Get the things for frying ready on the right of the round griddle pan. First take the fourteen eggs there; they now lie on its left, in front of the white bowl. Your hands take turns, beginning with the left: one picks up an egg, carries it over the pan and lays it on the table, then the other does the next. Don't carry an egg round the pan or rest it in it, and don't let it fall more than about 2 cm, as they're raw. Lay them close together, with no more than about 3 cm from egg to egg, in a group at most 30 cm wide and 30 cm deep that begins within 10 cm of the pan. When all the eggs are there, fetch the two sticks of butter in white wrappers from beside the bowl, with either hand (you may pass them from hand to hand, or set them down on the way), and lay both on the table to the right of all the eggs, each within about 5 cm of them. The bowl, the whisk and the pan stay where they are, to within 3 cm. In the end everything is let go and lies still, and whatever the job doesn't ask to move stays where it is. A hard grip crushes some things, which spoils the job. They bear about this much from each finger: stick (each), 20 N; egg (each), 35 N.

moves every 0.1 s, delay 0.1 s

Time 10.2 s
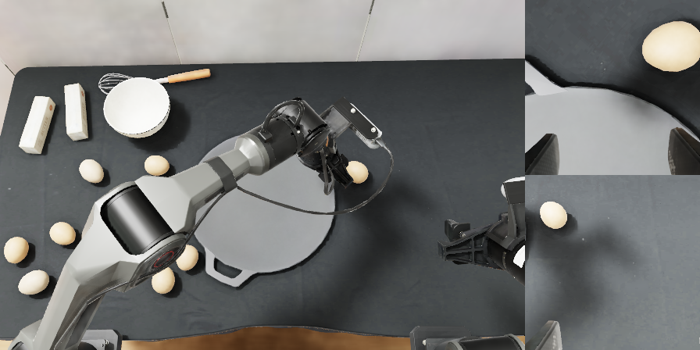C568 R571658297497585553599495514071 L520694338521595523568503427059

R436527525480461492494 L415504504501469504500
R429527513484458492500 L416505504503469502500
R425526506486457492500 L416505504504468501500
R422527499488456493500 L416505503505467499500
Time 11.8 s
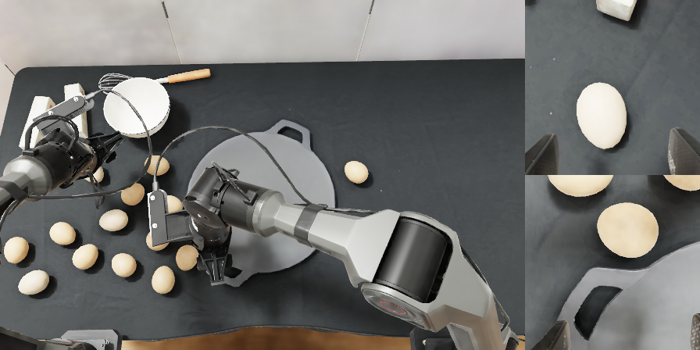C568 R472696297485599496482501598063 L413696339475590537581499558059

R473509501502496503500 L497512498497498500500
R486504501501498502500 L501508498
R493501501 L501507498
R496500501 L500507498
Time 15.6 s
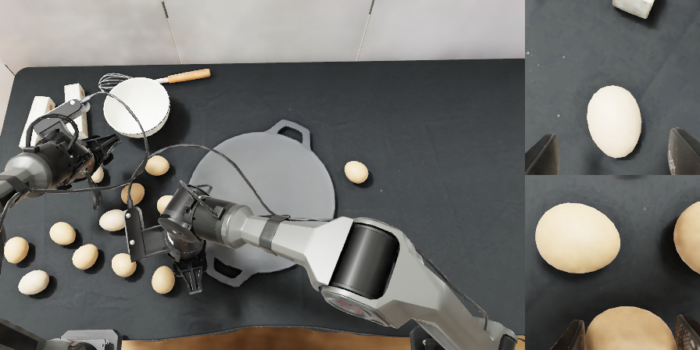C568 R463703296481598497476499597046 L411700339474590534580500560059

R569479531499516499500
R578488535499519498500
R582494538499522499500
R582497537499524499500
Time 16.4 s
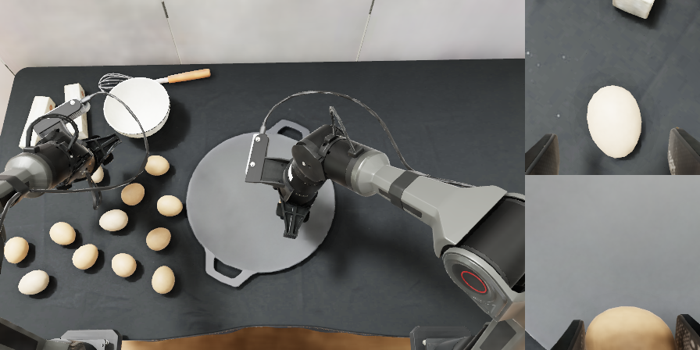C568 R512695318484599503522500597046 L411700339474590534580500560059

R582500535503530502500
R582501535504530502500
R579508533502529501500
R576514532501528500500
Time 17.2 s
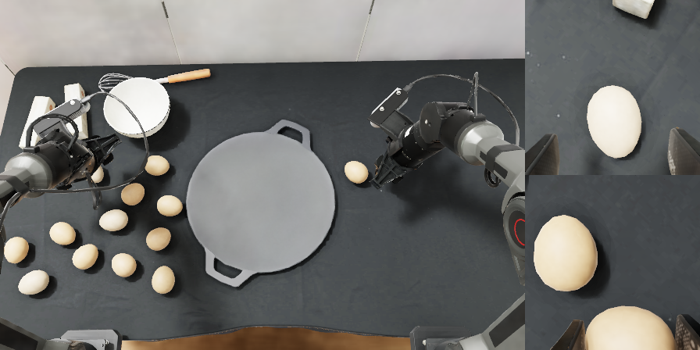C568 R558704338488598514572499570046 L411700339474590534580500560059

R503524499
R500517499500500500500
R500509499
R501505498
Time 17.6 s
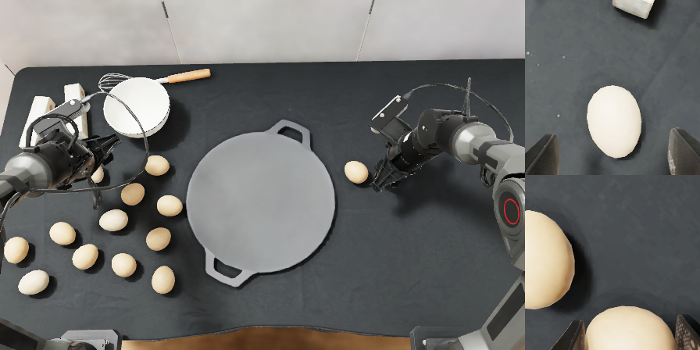C568 R559711339488598514572499569046 L411700339474590534580500560059

R501503497
R501503496
R501503496
R501503496
R501502497
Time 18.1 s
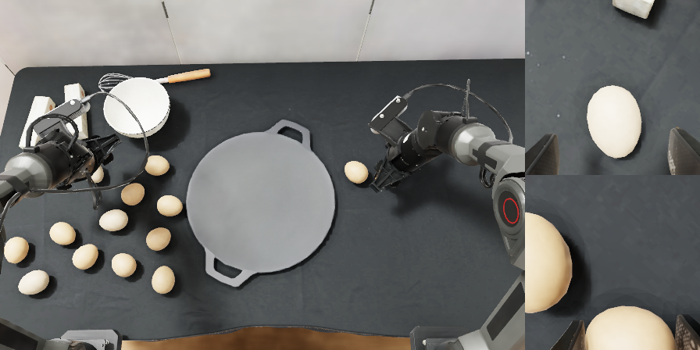C568 R559711339488598515572498569046 L411700339474590534580500560059

R501501498
hold
hold
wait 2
R501492502500500500514 L499506503
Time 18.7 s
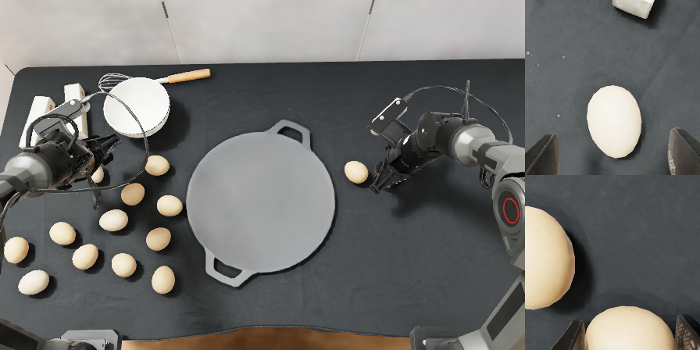C568 R559711339488598514572499569046 L411700339474590534580500560059

R501483503501500499510 L497511506
R500467502502502500500 L495520507
R500454502504504500500 L496526509
R511456503504513501500 L496527506
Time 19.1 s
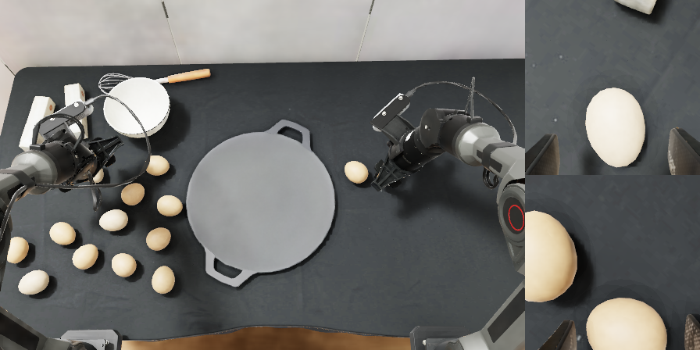C568 R559706339488598516573498568056 L411704339474591533580502560059

R521463503504521501500 L497525503
R535476505501531502500 L498519500
R548485507498539502500 L498514497
R554493507496544502500 L499508497
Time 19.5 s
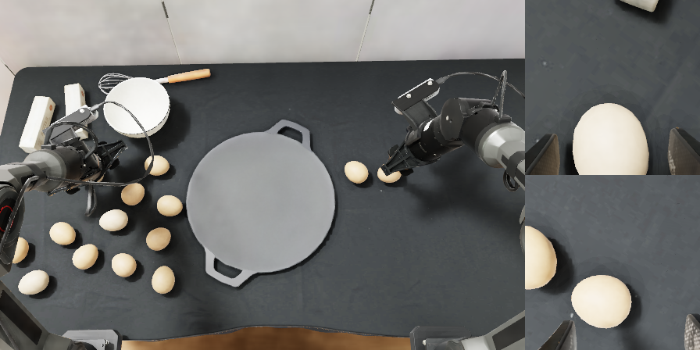C568 R566696340491597521588498548056 L410712341474590534580501560059

R556497508495545501500 L499505497
R552500507496540501500 L499502498500500499494
R548502506496535501500 L499501499500500499494
R537501504497525500500 L499500499500500499489
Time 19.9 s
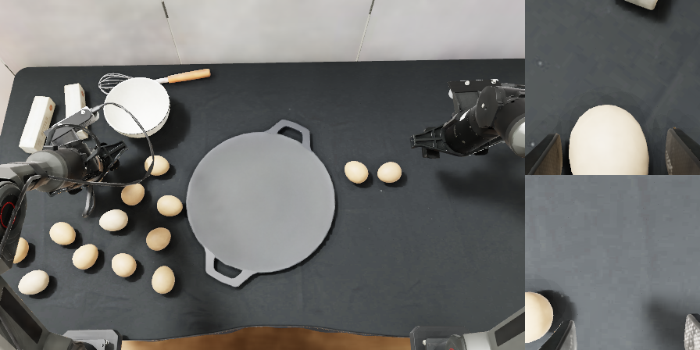C568 R582695343499598519600501501056 L410713342474590535580500560055

R528501503498518500500 L499500498500500499489
R516500502499509499500 L499500498500500499489
R509499501499504499500 L499500498500500499489
R505498501 L500500498500499499489
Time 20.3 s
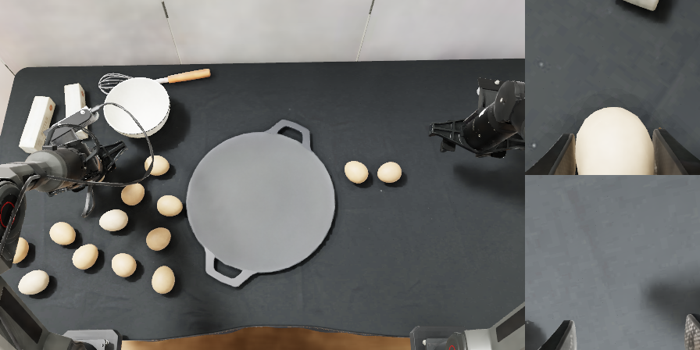C568 R590696344501599517598502482056 L410713342474590535580500560041

R504498500 L500500498500499499494
R504498500 L498495498500499500494
R504498500 L497490498500499500494
R503498500 L500480499500500500505
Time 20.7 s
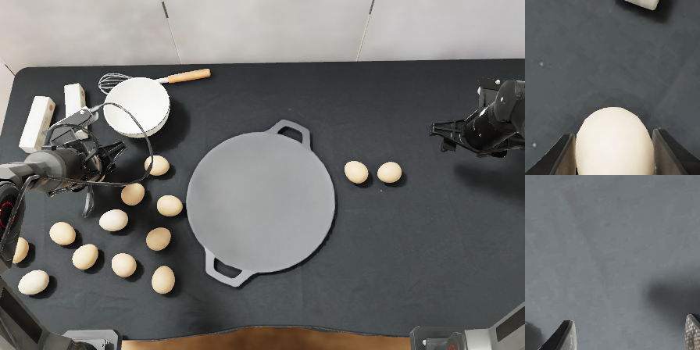C568 R590696344502599517598501482056 L410712342475590535580500560041

R502499500 L503471501
L516465498502505501500
L529462496504510501500
L552467494504519501500
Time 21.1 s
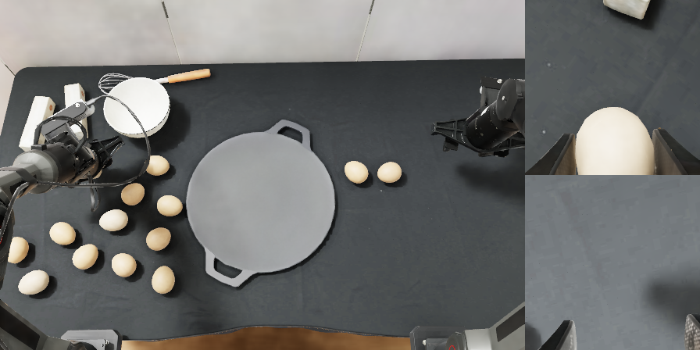C568 R591696344503599516598501481056 L413704341476590537582498557041

L567476491502525502500
L578486488498529504500
L582491487496531505500
L583494487496531505500
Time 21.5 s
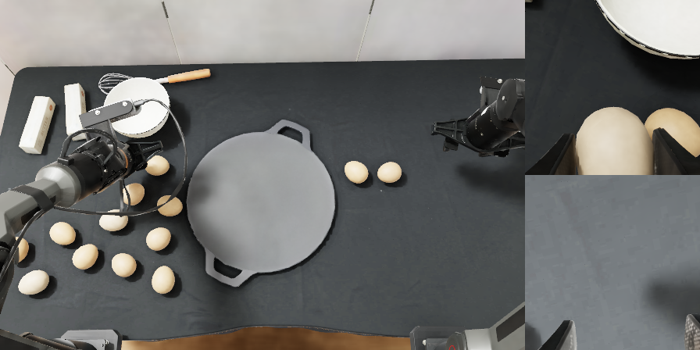C568 R591696344503599516598501481056 L435696339486589544595500531041

L584494489496531505500
L584497489496530505500
L584498488495530505500
L584498487496528505500
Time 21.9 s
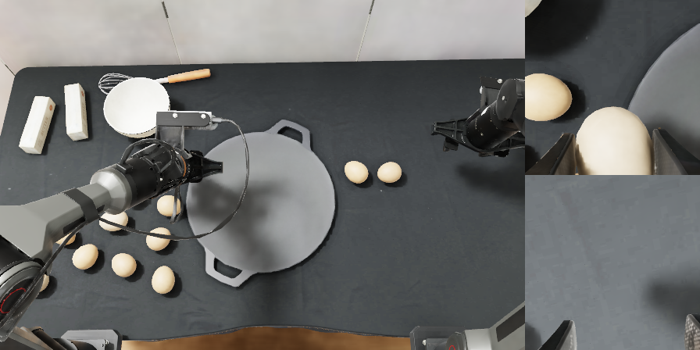C568 R591696344503599516598501481056 L463695335497590542600506495041

L584498487496527504500
L584498487497526503500
L584498487497525502500
L584498486497524500500
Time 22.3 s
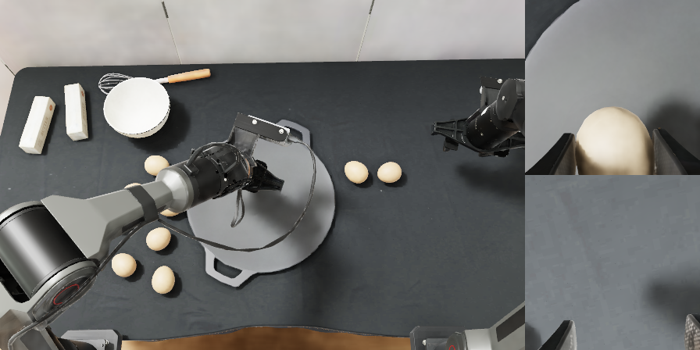C568 R591696344503599516598501481056 L491695332507592538593508464041

L585498486498524499500
L585498485499523497500
L585497485500522496500
L585498485501520494500
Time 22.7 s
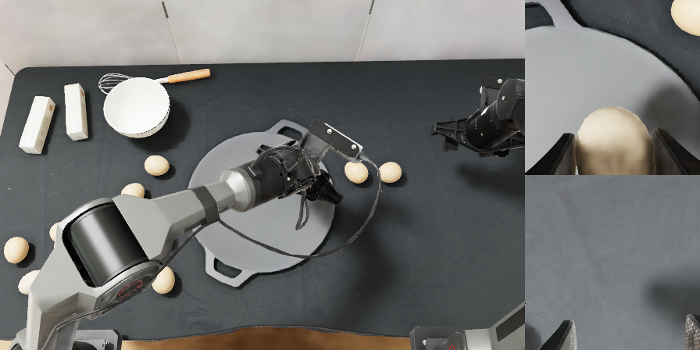C568 R591696344503599516598501481056 L519695329518593533580506441041

L585500485502520493500
L580507483502518493500
L576513481502517493500
L557521483501512495500
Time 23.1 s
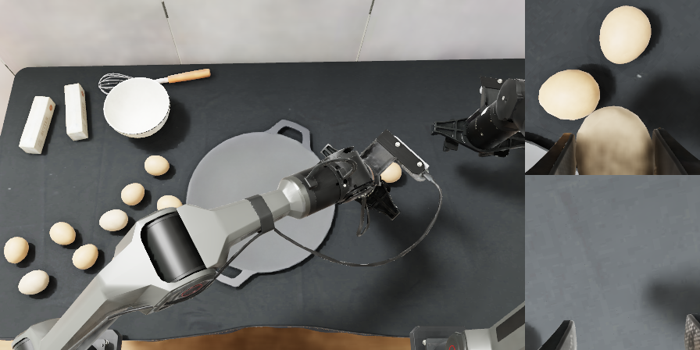C568 R591696344503599516598501481056 L547698326532590530566501425041

L541526486500507497500
L521527492500503499500
L510526496
L505516501500499498500
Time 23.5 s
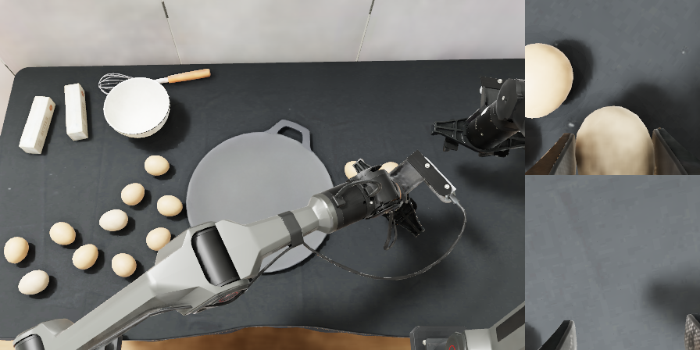C568 R591696344503599516598501481056 L559708323536589527559500419041

L505506505501499497500
L504499505501499497500
L504496503501499497500
L503497502
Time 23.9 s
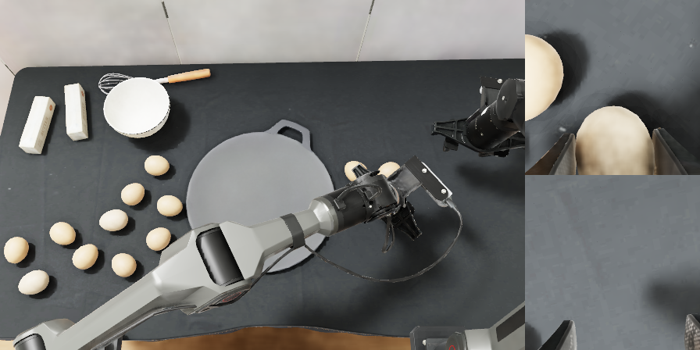C568 R591696344503599516598501481056 L559712323537589527559500419041

L503497502
L502497501
L501497501
L501497501
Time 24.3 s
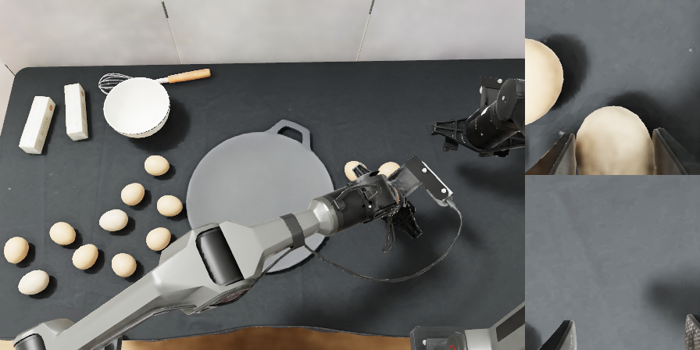C568 R591696344503599516598501481056 L560712323538589527559499419041

L501497500
L501497500
L501497500
L501498500
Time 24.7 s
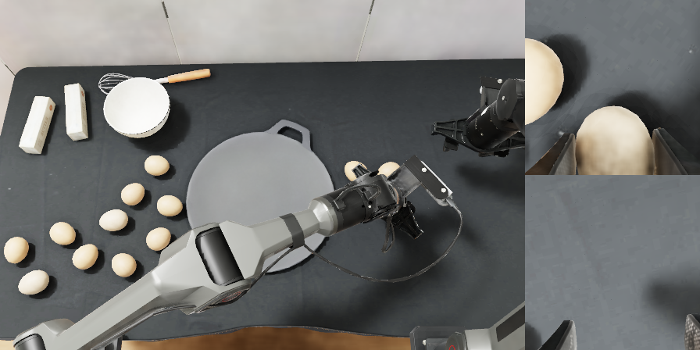C568 R591696344503599516598501481056 L560712323538589527560499420041

L501498500
L501498500
L501498500
L501498501
L500498501
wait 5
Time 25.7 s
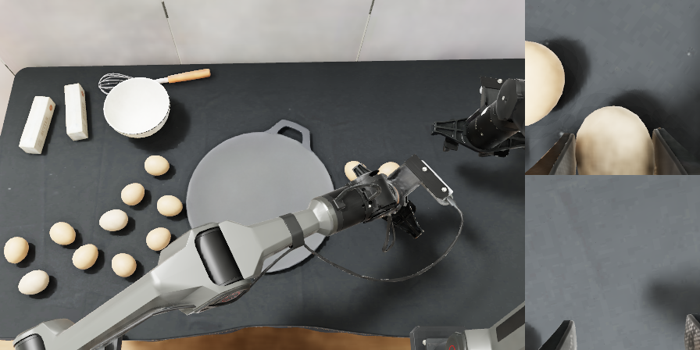C568 R591696344503599516598501481056 L560711323538588527560499420041

L501491499501501500514
L502481499501501500510
L501467499501501499500
L499458499501502499500
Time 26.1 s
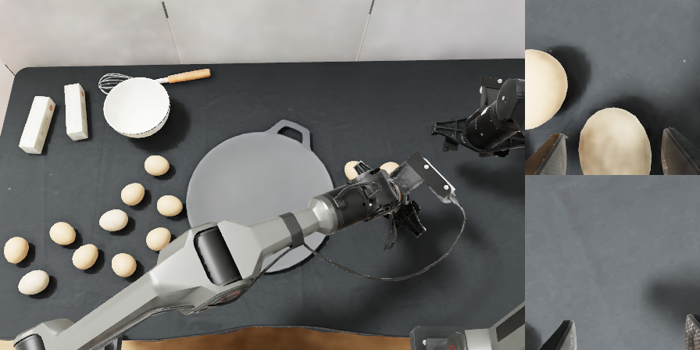C568 R591696344503599516598501481056 L560708323539588528560499420051

L485463499500502502500
L472472500499502505500
L448485498496502509500
L429495499493502513500
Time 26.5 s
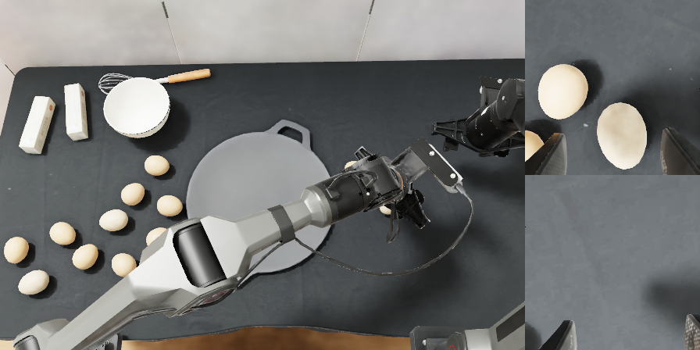C568 R591696344503599516598501481056 L556694323539587529558501419051

R493499500500498500500 L417501500493503513500
R486498500501496500500 L414503500493503512500
R468498500501490501500 L414505498493503509506
R452497499501484501500 L414506498493503508506
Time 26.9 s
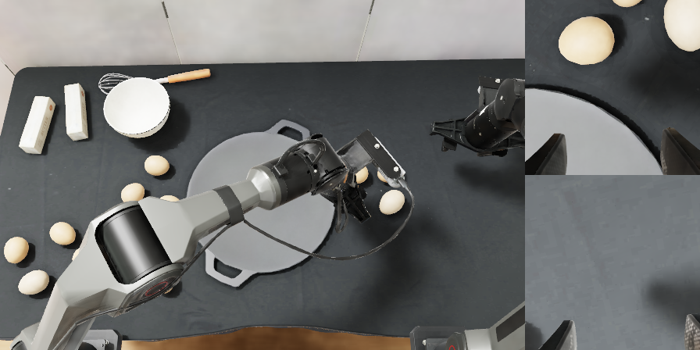C568 R589696344502599516599501483056 L528692323527594521556503417052

R431496499501477502500 L415507498494502506500
R418496499502472503500 L415507498494501504500
R410497498502469504500 L415507498495499502500
R408497497503468504500 L416506497496497501500
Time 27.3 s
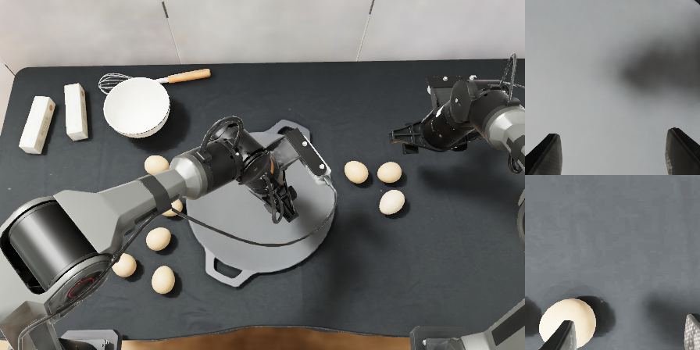C568 R568695344496599517600502509056 L498692323521597515555501417056

R408497498504468505500 L416506497497494500500
R408497500504468505500 L416506498498492500500
R408497500505469506500 L416506498499489499500
R407497500506470506500 L416506498500487499500
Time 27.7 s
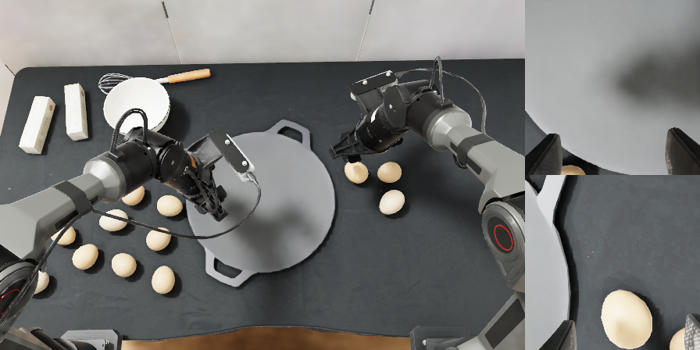C568 R538695343485598516590506544056 L469693323520597515562499422056

R407498498507472507500 L416506498501483499500
R407498498507472507500 L417507498501481499500
R407497499508474508500 L417507498502479500500
R407497499509475509500 L418506498502477500500
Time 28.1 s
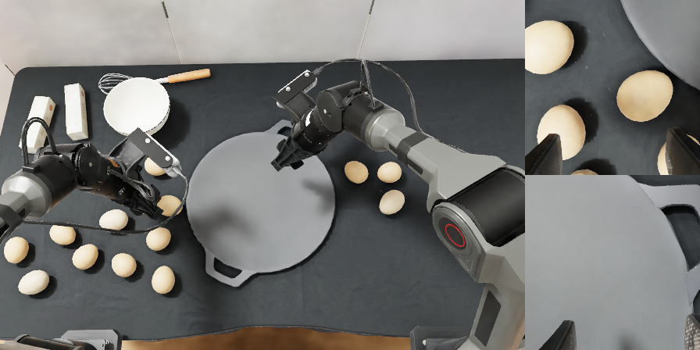C568 R508695343474595516570508571056 L439694323517596522577501436056

R407496498509477509500 L428506497501479500500
R407496498510478510500 L438506497501481500500
R407497497511479511500 L458505497500486499500
R408498496511480512500 L473505497499491499500
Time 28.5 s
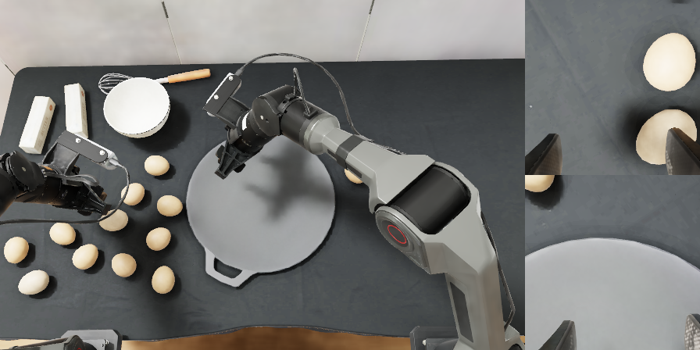C568 R478695343460590516548506587056 L415694322509595528590504457056

R418500497510484511500 L488505497498495498500
R429501497509487511500 L497505497498498498500
R451503497507492508500 L501505498
R468505498504495505500 L502505498
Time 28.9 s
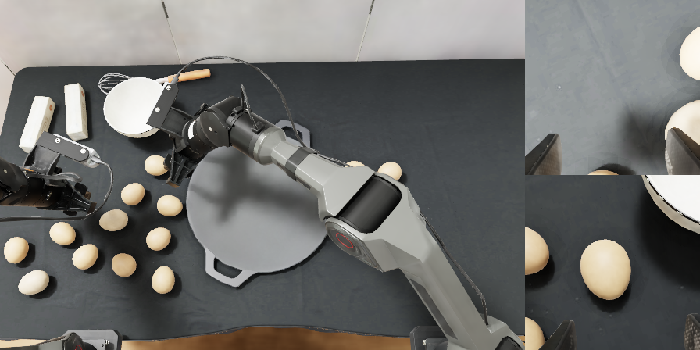C568 R453698342448584517532501595056 L410694322507595530593505462056

R483502499502497503500 L503505498
R490498499502498502500 L503505498
R495495498 L502504498
R495495497 L502503498
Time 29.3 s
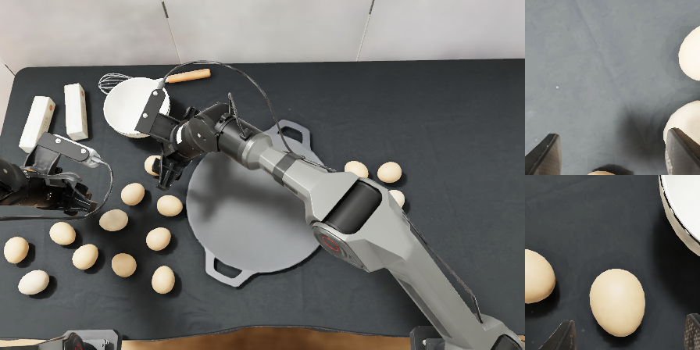C568 R448700343446582517529500596056 L410695322508595529593504463056

R495495497 L501502498
R495495497 L501501498
R496495498
R497496499
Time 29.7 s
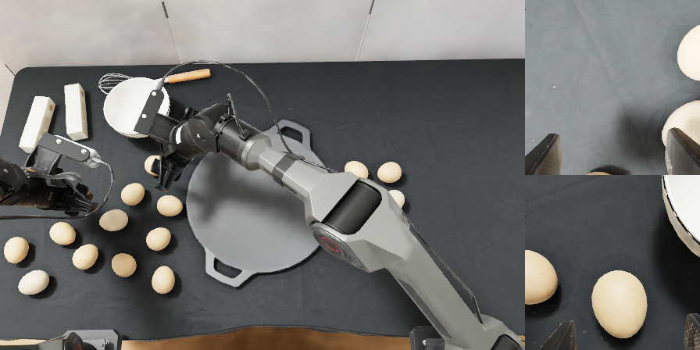C568 R448700342445582517529499596056 L410695322509595529593503463056

R498496500
R499497500
R499498500
R499498500
R500498500
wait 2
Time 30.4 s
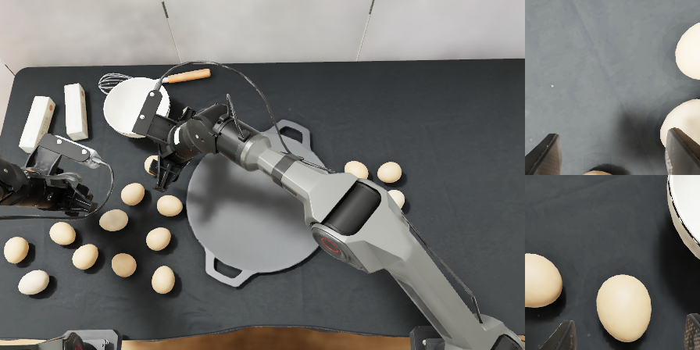C568 R447699342445581517528499596056 L411695322509596528593503463056

hold
R501503500
R501503500
R501502500
R497509500
R494516500499500498500
R489525502
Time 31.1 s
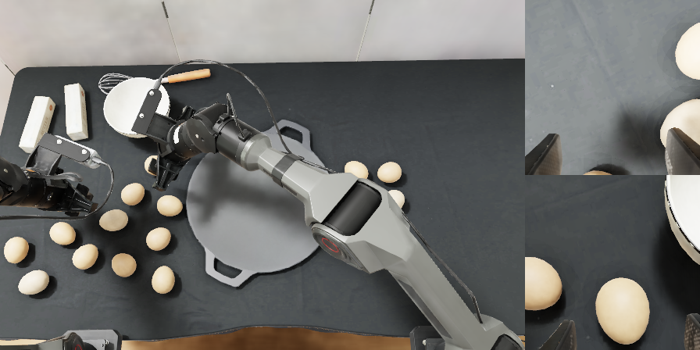C568 R446699342444581517528499596056 L411695322509596528593503463056

R487531502
R490530502499500499500
R493527502
R497519501
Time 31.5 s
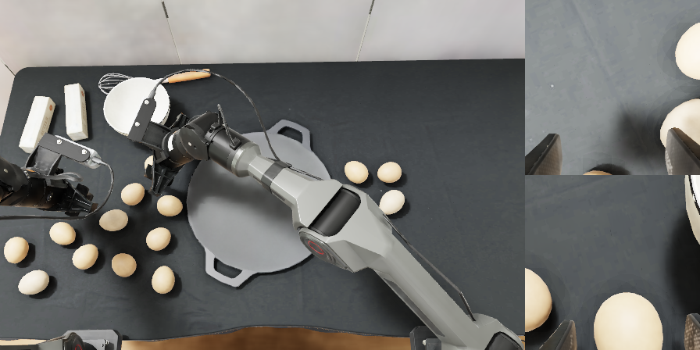C568 R443708343445582517528499596056 L411695322509596528593502463056

R498513500
R499507500
R498505500
R499504500499501501494
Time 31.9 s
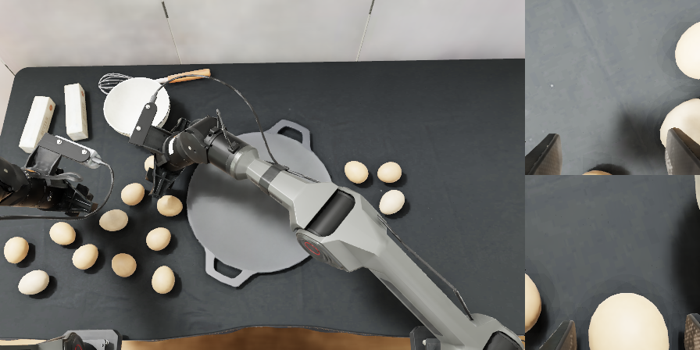C568 R442711343445582517528499596056 L411695322509596528593502463056

R500503500499501500494
R500502500500501500489
R501502500500500500489
R501502500500500500489
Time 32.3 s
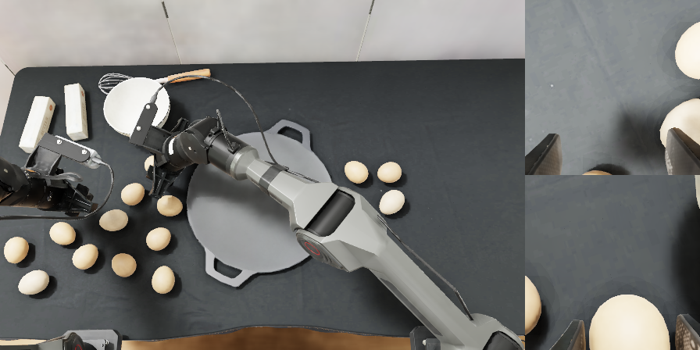C568 R442712343444581517528500596044 L411696322509596528593502463056

R500500500500500500489
R500491500500500500494
R501482500500501500494
R510470502500501499494
